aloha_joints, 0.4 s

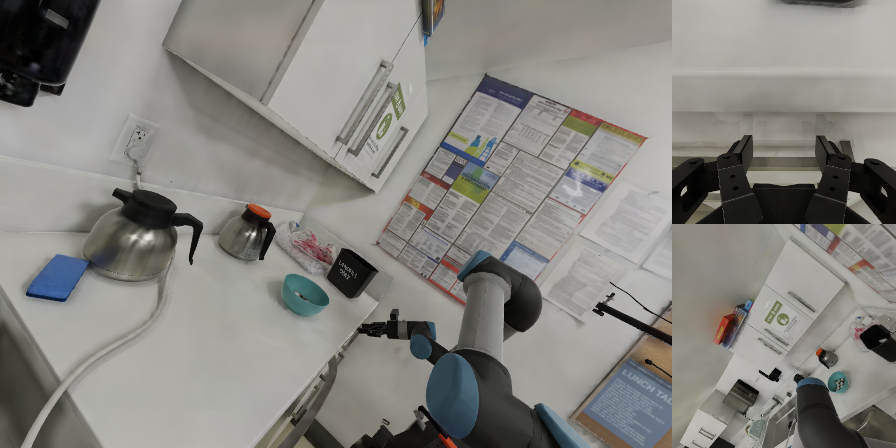R joints -238 -29 92 -159 -38 -82, 630 -388 -71, 70 36 -62, 46 -89 0, 56. Camera 55 654 433, 71 -69 -15, -53 -66 52
[-4.152, -0.500, 1.606, -2.781, -0.668, -1.438, 0.65]

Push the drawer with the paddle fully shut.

[-4.140, -0.478, 1.591, -2.799, -0.670, -1.420, 0.66]
